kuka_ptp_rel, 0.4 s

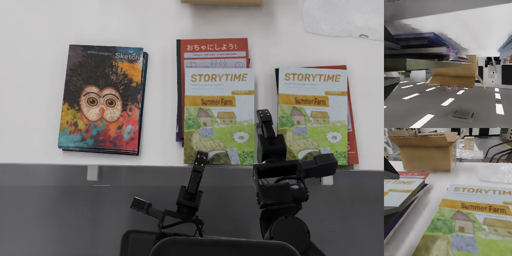R joints 10 -22 39 -106 -103 -32 -19, 406 -110 96, 85 17 -50, -49 -10 -87, 36. L joints 9 9 -57 -70 117 -40 -46, 312 24 45, 98 -19 0, 0 1 100, 36. Camera 138 31 1152, 22 2 -98, 9 -100 0

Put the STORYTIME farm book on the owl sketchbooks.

R: GRIP(36.6)
L: PTP_REL {A1 -2.65, A2 -0.63, A3 -4.41, A4 1.20, A5 3.96, A6 -2.99, A7 -1.19}
L: GRIP(36.6)
